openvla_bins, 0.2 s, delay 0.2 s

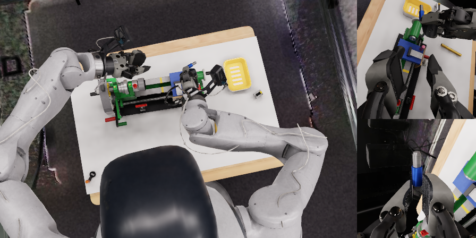R 28 -170 1176, -12 -78 61, 36 54 76, 11. L -107 -173 1089, 84 -13 52, 40 79 -46, 24. Camera 1361, 0 -15 -99

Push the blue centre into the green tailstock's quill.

116 134 147 116 129 149 0 128 127 138 113 129 115 52
